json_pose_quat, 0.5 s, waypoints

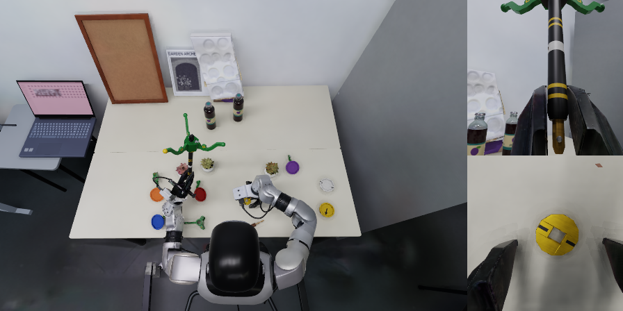R 282 -45 23, -9 26 -96, 97 25 -2, 71. L 312 176 227, 59 -45 68, -65 -76 6, 15. Camera -9 14 1030, 44 1 -90, 3 -100 1
{"right": {"position": [0.282, -0.045, 0.023], "rotation": [0.115, -0.606, -0.783, -0.078], "gripper": 0.071}, "left": {"position": [0.312, 0.176, 0.227], "rotation": [0.328, 0.386, -0.114, 0.854], "gripper": 0.015}}

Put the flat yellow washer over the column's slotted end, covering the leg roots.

{"right": {"position": [0.281, -0.043, 0.012], "rotation": [0.113, -0.604, -0.785, -0.076], "gripper": 0.032}, "left": {"position": [0.312, 0.177, 0.228], "rotation": [0.326, 0.386, -0.115, 0.855], "gripper": 0.000}}
